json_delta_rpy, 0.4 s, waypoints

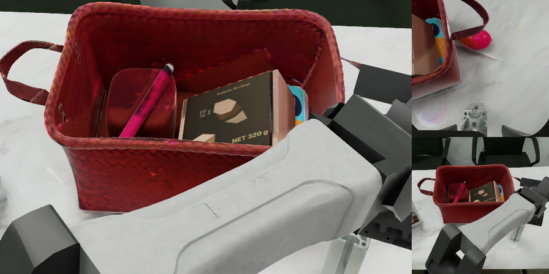R 156 -289 158, 48 -35 -80, -58 -81 1, 63. Camera -135 -39 711, 62 -17 -76, -26 -97 0

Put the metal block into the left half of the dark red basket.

{"arm": {"position": {"x": 11.2, "y": 0.0, "z": -35.0}, "rotation": {"roll": 1.8, "pitch": 0.8, "yaw": -1.1}}}
